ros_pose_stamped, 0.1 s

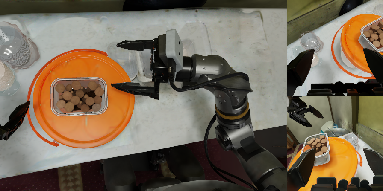R 289 146 273, 12 97 -21, 97 -16 -18, 82. L 232 346 279, 69 -38 -62, -47 -88 2, 82. Camera 153 199 704, 17 -21 -96, -4 -98 21
right_pose: {position: {x: 0.2889, y: 0.1457, z: 0.2733}, orientation: {x: -0.628, y: -0.459, z: -0.428, w: 0.460}}
right_gripper: {position: 0.0818}
left_pose: {position: {x: 0.2324, y: 0.3463, z: 0.2789}, orientation: {x: 0.873, y: -0.216, z: 0.423, w: 0.113}}
left_gripper: {position: 0.0818}

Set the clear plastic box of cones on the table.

right_pose: {position: {x: 0.2520, y: 0.1972, z: 0.2763}, orientation: {x: -0.594, y: -0.546, z: -0.408, w: 0.428}}
